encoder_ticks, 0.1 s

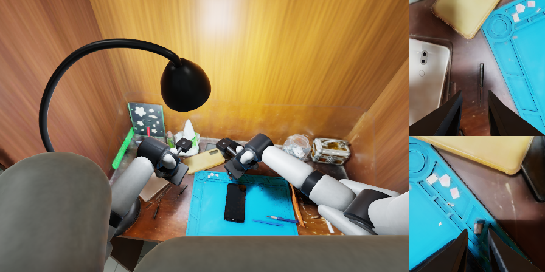R joints -16 18 -39 -88 10 61 -14, 507 -47 47, 25 25 -94, 69 -72 -1, 20. L joints 4 32 -19 -124 12 79 -12, 454 148 100, 30 -18 -94, -51 -86 0, 26. Torso joints 707. Base. Camera 64 60 705, 70 0 -72, 0 -100 0
1868,2252,1599,1049,2167,2739,1890,20,2096,2415,1836,635,2184,2945,1912,26,707,0,0,2048

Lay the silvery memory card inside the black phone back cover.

1868,2249,1598,1070,2161,2733,1885,20,2096,2415,1836,635,2184,2945,1912,26,707,0,0,2049
